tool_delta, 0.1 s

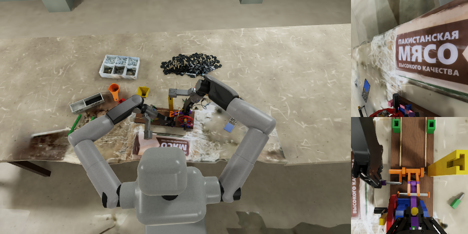R 36 1032 609, -36 93 4, 12 0 99, 12. L -28 1079 536, 70 71 -9, -70 70 9, 11. Camera 1145, -1 88 48, 100 1 0

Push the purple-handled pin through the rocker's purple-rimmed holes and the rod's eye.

R500500500500500500488 L494498504502500500489
